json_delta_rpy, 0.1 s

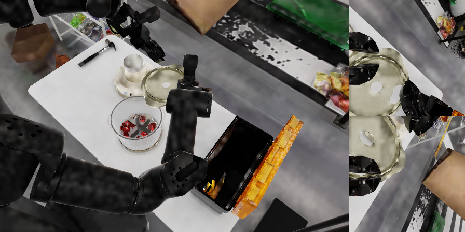R 617 -140 217, 61 47 -64, 59 -81 -3, 6. L 617 6 265, 35 -45 -82, -78 -62 1, 22. Camera 68 -534 1024, 40 34 -85, 65 -76 0

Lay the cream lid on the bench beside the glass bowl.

{"right": {"grip": 0.00}, "left": {"position": {"x": -1.4, "y": -1.1, "z": 0.3}, "rotation": {"roll": 0.1, "pitch": 0.1, "yaw": -0.2}, "grip": 0.23}}
